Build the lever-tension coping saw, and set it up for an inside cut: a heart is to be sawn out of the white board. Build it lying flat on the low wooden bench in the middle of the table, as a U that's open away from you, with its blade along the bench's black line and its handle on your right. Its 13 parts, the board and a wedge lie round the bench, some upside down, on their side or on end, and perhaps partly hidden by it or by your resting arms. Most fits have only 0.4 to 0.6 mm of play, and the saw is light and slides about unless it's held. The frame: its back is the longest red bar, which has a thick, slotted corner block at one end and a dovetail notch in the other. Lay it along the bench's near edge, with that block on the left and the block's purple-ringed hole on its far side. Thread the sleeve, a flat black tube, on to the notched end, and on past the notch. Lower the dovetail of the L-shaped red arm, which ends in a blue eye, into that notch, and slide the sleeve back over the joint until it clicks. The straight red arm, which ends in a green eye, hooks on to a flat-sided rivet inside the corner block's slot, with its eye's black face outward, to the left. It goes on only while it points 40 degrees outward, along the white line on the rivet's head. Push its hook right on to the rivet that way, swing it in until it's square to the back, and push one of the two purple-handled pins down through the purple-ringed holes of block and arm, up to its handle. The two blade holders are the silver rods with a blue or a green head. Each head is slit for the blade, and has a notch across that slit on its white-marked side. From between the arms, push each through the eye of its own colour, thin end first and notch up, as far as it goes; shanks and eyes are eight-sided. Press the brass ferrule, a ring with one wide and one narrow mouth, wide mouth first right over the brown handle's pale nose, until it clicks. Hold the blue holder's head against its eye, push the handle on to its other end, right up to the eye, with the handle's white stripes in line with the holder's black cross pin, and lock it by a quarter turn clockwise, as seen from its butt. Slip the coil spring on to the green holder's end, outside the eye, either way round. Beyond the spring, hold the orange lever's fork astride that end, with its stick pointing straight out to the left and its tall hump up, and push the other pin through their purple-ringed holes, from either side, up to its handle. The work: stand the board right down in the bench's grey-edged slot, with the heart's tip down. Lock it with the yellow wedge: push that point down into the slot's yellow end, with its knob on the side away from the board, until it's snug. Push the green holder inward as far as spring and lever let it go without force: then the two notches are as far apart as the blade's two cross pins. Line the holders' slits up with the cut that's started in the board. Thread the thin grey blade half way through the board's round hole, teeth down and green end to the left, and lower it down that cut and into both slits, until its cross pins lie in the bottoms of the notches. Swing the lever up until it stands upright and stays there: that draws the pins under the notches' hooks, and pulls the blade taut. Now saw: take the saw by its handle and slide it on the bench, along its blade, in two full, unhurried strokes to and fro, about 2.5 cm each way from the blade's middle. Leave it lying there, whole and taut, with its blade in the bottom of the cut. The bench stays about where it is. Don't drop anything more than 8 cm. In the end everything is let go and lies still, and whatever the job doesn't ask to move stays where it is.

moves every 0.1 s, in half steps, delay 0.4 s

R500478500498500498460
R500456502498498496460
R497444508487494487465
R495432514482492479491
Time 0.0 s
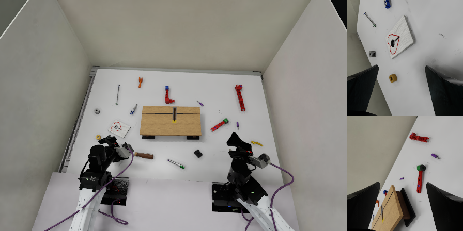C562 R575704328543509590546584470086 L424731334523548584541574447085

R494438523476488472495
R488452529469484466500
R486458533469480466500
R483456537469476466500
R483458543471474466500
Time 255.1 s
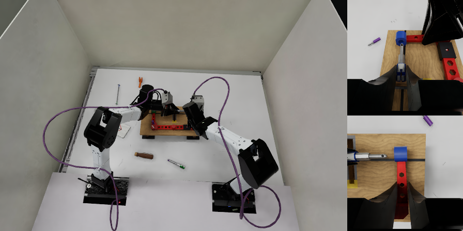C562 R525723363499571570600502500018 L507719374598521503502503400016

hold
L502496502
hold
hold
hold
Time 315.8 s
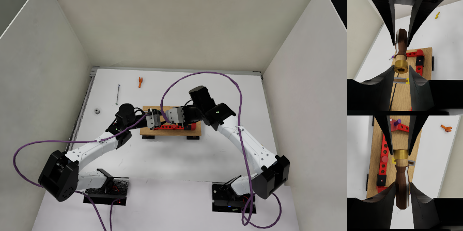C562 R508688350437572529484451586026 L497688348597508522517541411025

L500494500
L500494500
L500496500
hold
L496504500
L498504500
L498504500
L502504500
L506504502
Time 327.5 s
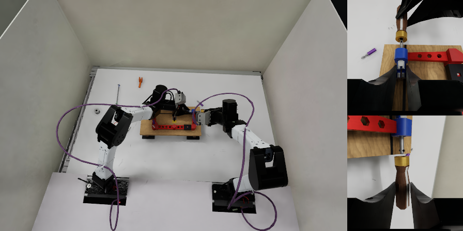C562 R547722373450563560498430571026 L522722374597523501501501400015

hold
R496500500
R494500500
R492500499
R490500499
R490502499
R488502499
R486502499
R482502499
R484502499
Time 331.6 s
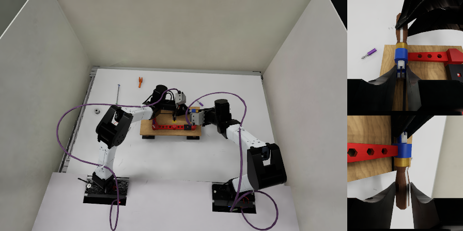C562 R540722373451563560497430572026 L522722375597523501501501400015

R494498500 L504498498
R494498500 L502498498
R494498500496500500490 L504500498
R494500502492500501490 L504500500
R496500502482502499490 L504500500
R496500502474502500490 L504500500
R498500502468500500490 L504500498
R498500500462500501490 L506500496
R500500498460500503490 L506500496
R500502496458502505490 L506500494
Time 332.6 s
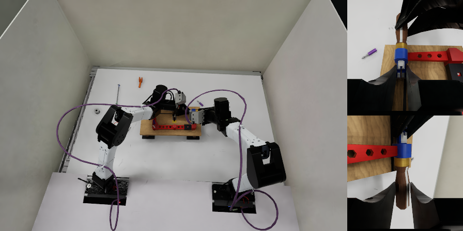C562 R540722374451567556497434575026 L522722375597523501501501400015

R500502494458502507490 L506500494
R500502494458502507490 L505500492
R500502494456502507490 L505500492
R499502492456502507490 L505500492
R499502492456504507490 L505500492
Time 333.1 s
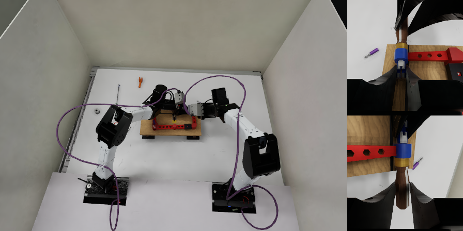C562 R540721375454580538496456589026 L522722376597523503502502400015

R501502492456504507490 L505500492
R501502492456504507490 L505500492
R501502492456506507490 L505500492
R501502490458506507490 L505500492
R501502490460506507490 L505500492
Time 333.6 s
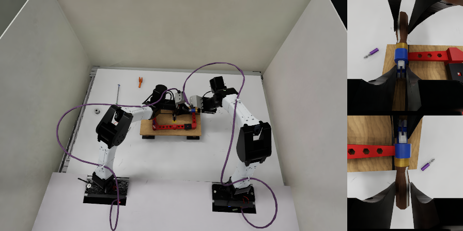C562 R540721375455588516496480598026 L522722376597523503502502400015

R501502490467506508490 L505500492
R501502490473506508490 L505500492
R503502490481504509490 L505500492
R507502491487504509490 L505500492
R507502491491504509490 L505500492
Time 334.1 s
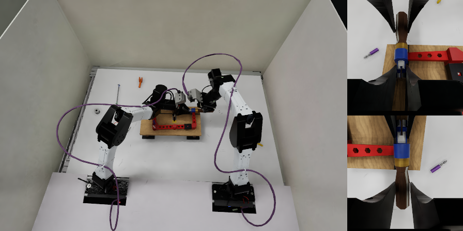C562 R540721375456590496497504600026 L522722376597523503502502400015

R507500491493504509490 L505500492
R507500491494504506514 L505500492
R507500491494504506500 L505500492
R507500491494504506500 L505500492
R521504490494504498491 L504500494
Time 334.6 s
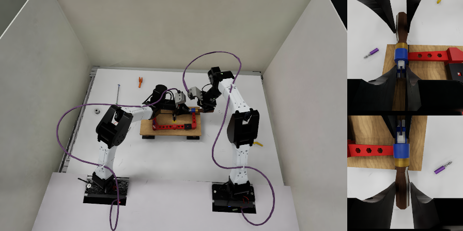C562 R540721375455589491498509600026 L522722376597523503502502400015

R527508490493504492490 L502500494
R527508492495504492492 L500500494
R524508492495502492500 L500500494
R524508492495502492500 L500500494
R522508492495502492500 L500500494
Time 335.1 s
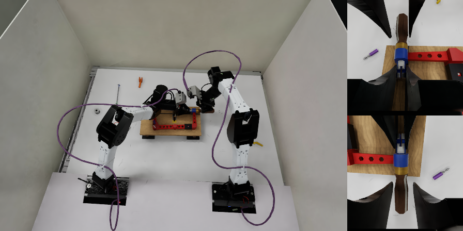C562 R537720375449586491497509600033 L523722375597523502502502400015

R520508493495502492525 L500500496
R518508495497502492525
R514506495498500494519
R502502496
R492498497
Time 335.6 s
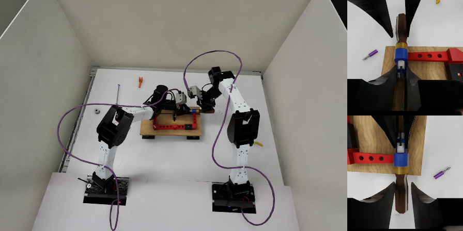C562 R538720375449586491498510600032 L523722375597523502501502400015

R490496499
R492496501
R494496502506498502500
R494496502512498503500
R494496502524498502500
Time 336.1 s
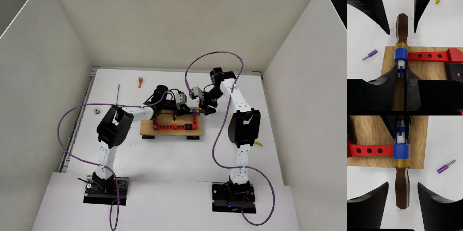C562 R541721374452587490500512599053 L523722375597523502501502400015

R493488509538498503500
R491470521554498504500
R488458535567498505500
R485462539569496505500 L498500504
R485468539568496503500 L496500506
R483472541566496503500 L496500506
R485472539566498503500 L497500508502494502490
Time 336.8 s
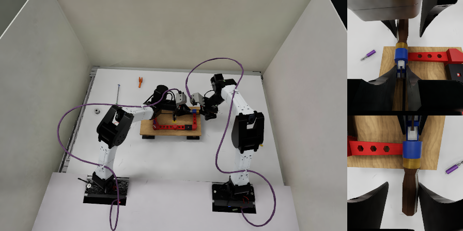C562 R542725369453588498500502600054 L523722374597523500500501400015

R483470537566498503500 L497500508502494502490
R482468535566498503500 L497500508502494502490
R482468533564496503500 L499500508502494502490
R482466531560496504500 L499500508
R482466529552496504500 L498500506
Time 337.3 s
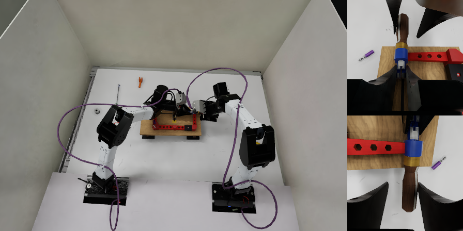C562 R542725369452584525499471596054 L523722373597522499499500400015

R482466527542496505500 L498500506
R482466525532496504500 L498500506
R482464523524498504500 L498500506
R484464523520498505500 L498500506
R486464523520498505500 L498500506
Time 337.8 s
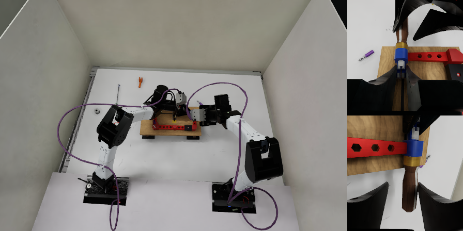C562 R542726370453575545497447585054 L523722373597522499499500400015

R490464523518500503500 L498500506
R489468519516500503500 L498500506
R493476515512500503500 L498500504
R497486510508500501500 L498500504
R500496506 L498500504
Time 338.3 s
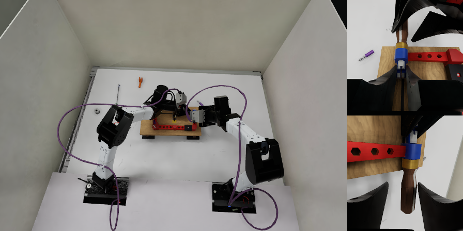C562 R541725372451572549497443582054 L523722374597523499499500400015

L498500504
R502506498 L498500504
R502506498
R502506498
R502504498
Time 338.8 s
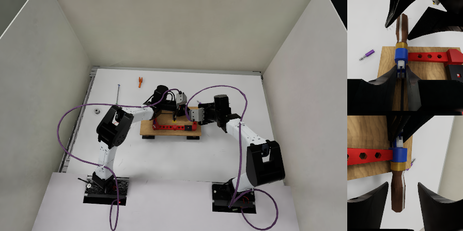C562 R540721374450569553497437578054 L523722374597523500500500400015

R502504498
R502504498
R502504498
R502504498
R504504496492502501500 L498500504
R506506496486502499500 L496500506
R508506493482502499500 L498500504
R508500497480504499500 L498500504
R506494504480504501500 L498500504
R504496502478504502500 L498500504
R504500502482504503500 L498500504
R504502500484504503500 L498500504
R504502500488504505500 L498500504
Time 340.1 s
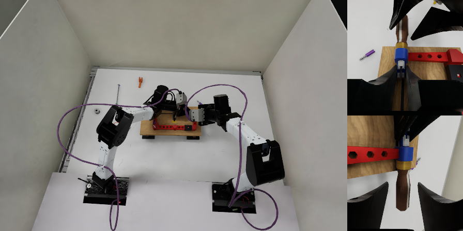C562 R540722372451572549496442582054 L523722374597523500500500400015

R502498504492504505500 L498500504
R503494508494502504460 L498500504
R503494510496502504460 L498500504
R501494508496502504471 L498500504
R500498500496502504489
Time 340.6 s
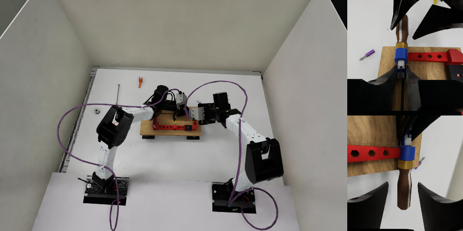C562 R540722371452576544496448585054 L523722374597523500500500400015

R500498500498502504489
R500498500498502502489
R496498500496500502490
R494498500492500501490
R494498500484500501490
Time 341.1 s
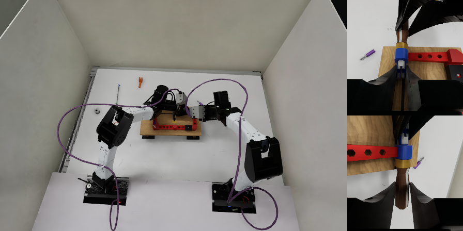C562 R541722372452576543497449586026 L523722374597523501501500400016

R494498500478500502490
R496500498472500502490
R496500496468500502490
R497500492464500501490 L502500496
R499500492464500501490 L504500494
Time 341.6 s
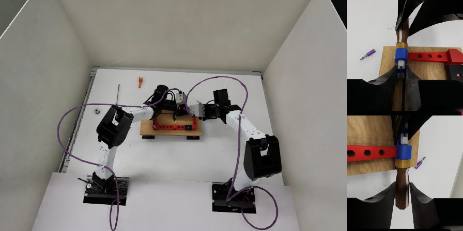C562 R541722373452578540498454589026 L523722374597524501501500400016

R499500490464498501490 L504500494
R499500490464498501490 L504500494
R499500488464498501490 L504500494
R499500488464498501490 L504500494
R499500488466498500490 L503500492
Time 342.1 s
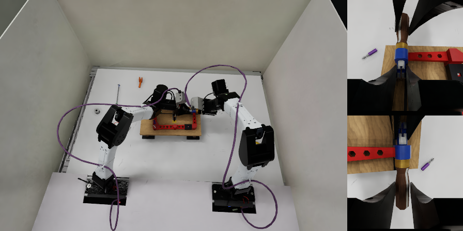C562 R540721374452585523500473596026 L523722375597523502502501400016

R499500488468498500490 L504500494
R499500488474498502490 L502500494
R499500488478498502490 L502500494
R499500488486498501490 L502500494
R499500488492498503490 L502500494
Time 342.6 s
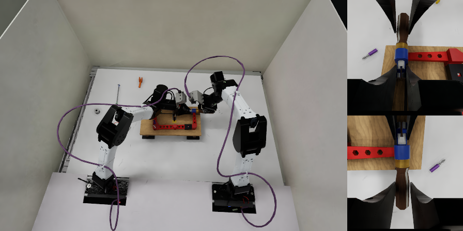C562 R540721374453588502500498600026 L523722375597523502502501400016

R499500488 L502500494
R499500492 L502500496
R499500490 L502500496
R499500490 L502500496
R499500490 L502500496
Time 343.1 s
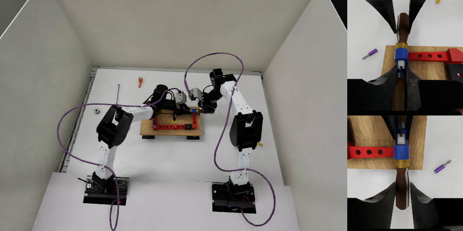C562 R540721374452588496501505600026 L523722375597523502502501400016

R499500490
R499500492
R499500492
R499500492
R499500492
R499500492
R499500492
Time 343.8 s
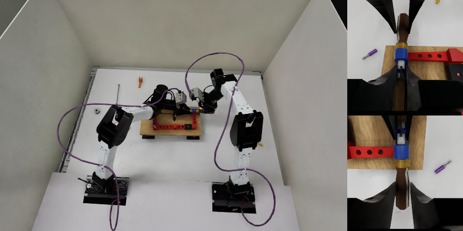C562 R540721374451587496501505600026 L523722375597523502501501400016

R500500494
R502500494
R504500494
R504500494
R502500500
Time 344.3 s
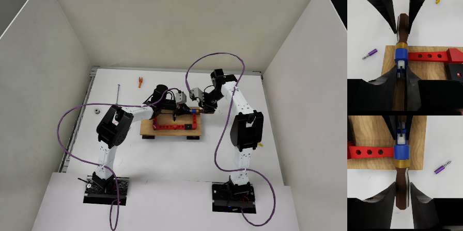C562 R540721374450587496501505600026 L523722375597523502501501400016

R500500504500500500490 L502500500
R500500504500500500514
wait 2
R499498512504500502492
R497500514506500502491
R497498514504500502493
R497500510
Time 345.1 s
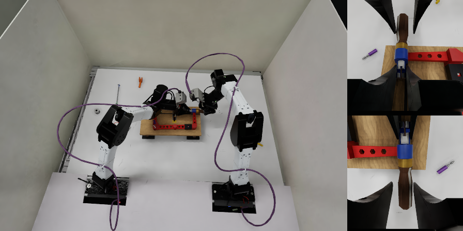C562 R540721373451587494500507600038 L523722375597523502501501400016

R499498510
R497498510
R497500508502500500534
R496502506502500500534
R498506504500500500525
R498506504
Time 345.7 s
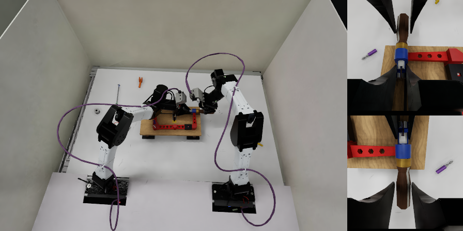C562 R540721374450587495500506600030 L523722375597523501501501400016

R498506504
R498504504
R500502502
hold
hold
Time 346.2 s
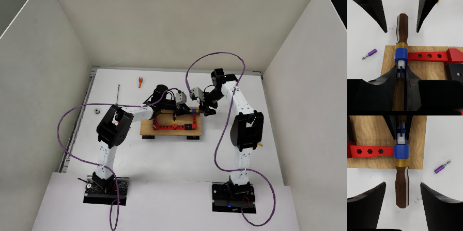C562 R540721374450587496500505600064 L523722375597523501501501400016

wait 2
R500498524514500501500
R501498546528500500500
R501496546536502501500
R502494534540502499500
R505484518542502499500
R505466518548500499500
R503460520552500498500
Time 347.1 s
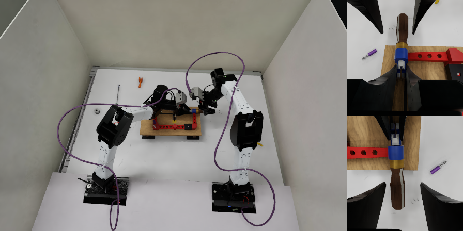C562 R540722378450586501500499600064 L523722375597523501501501400016

R503464520552500496500
R501472518550502496500
R499476516548502497500
R497474516550500496500
R499470518550500496500
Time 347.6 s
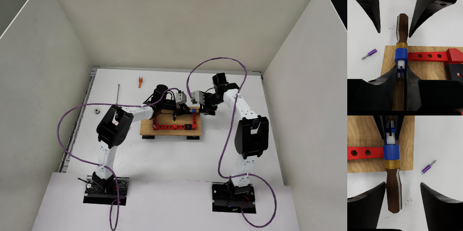C562 R541722378449584518501479598064 L523722375597523501501501400016

R499468520552502496500
R499466520554502496500
R499468518554502496500
R499466518554502498500
R499466518552502498500
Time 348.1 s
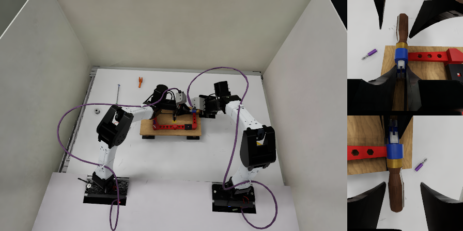C562 R541722377449579533501462592064 L523722375597523501501501400016

R501466514552502498500
R501474508542502497500
R500480502534502496500
R500482502528502496500
R502484500524502496500
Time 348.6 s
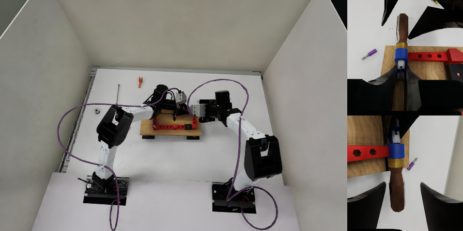C562 R541722376449570550501442582064 L523722375597523501501501400016

R504488498520502497500
R504488496516502497500
R504490494514502497500
R504492494512502497500
R502490496512502497500
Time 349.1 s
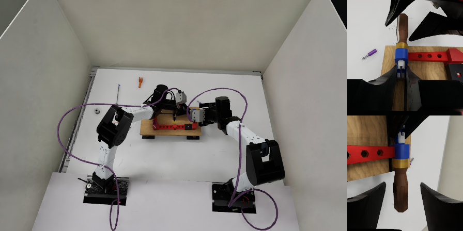C562 R541723375449565557500434575064 L523722375597523501501501400016

R502488500512502497500
R502486502512502497500
R502486502512502497500
R502486500512502497500
R502486500512502497500
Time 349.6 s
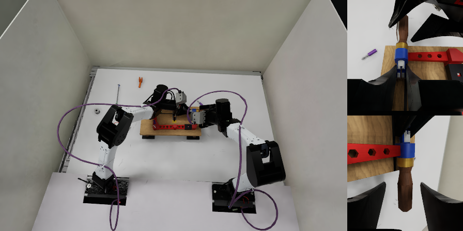C562 R541724374449564558500433574064 L523722375597523501501501400016

R502486500510502497500
R502488504508502497500
R502494504
R500500502
R500504498
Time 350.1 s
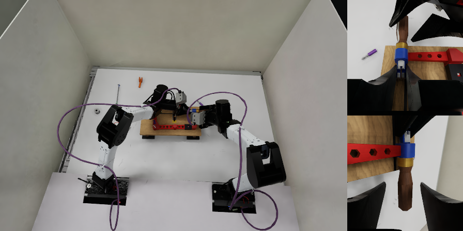C562 R541723373450563559499431573064 L523722375597523501501501400016

hold
hold
hold
hold
hold
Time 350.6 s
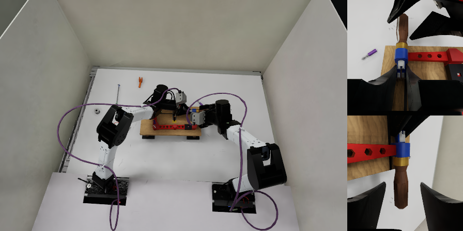C562 R541722374451561562499429570064 L523722375597523501501501400016

L502500500
R498504498496500500500
R498504498496500500460
R498502498496500500460
R500504498496500500461
R500502498496500500488
R500500500498500500489
R500500500498500500489
R500500500498500500489
R499516482484500499490
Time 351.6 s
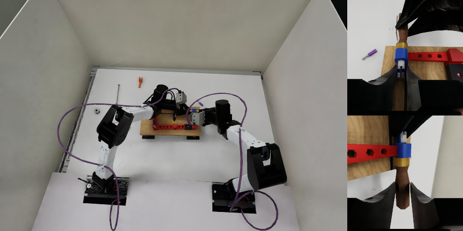C562 R541722374451562561499429570026 L523722375597523501501501400016

R500534466470498498490
R501534464460498499490
R499534462456498499490
R497532464452498501490
R497530464450498504490
R497528464448498504490
R497528464446498506490
